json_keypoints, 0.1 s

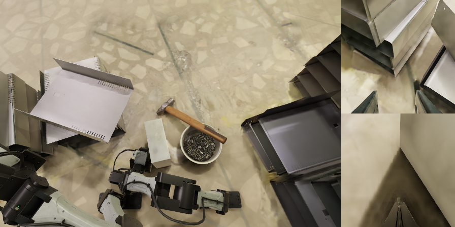R 218 121 13, 81 -18 -56, -21 -98 2, 2. L 148 473 343, 46 70 -55, 83 -56 -2, 37. Camera 67 -17 881, 40 1 -92, -1 -100 -1
{"right": {"points": [121.3, 142.9, 80.4, 220.4, 132.1, 12.8, 216.0, 110.9, 13.2]}, "left": {"points": [93.3, 388.9, 408.4, 171.9, 457.0, 342.3, 125.0, 488.9, 343.6]}}

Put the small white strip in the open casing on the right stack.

{"right": {"points": [120.4, 145.0, 107.2, 219.0, 133.5, 39.1, 214.9, 113.8, 39.4]}, "left": {"points": [93.4, 388.9, 408.4, 172.5, 456.7, 342.2, 124.5, 489.2, 343.6]}}
